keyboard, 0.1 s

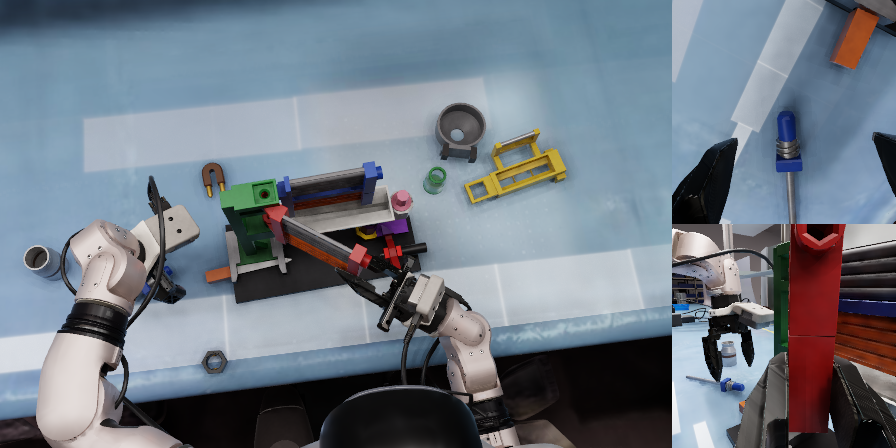R 16 794 176, -85 -28 45, 47 1 88, 19. L -242 891 188, 12 99 4, 60 -5 -80, 82. Camera 952, 0 96 28, 100 0 0

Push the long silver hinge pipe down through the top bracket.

R> x19 L> a2 f3
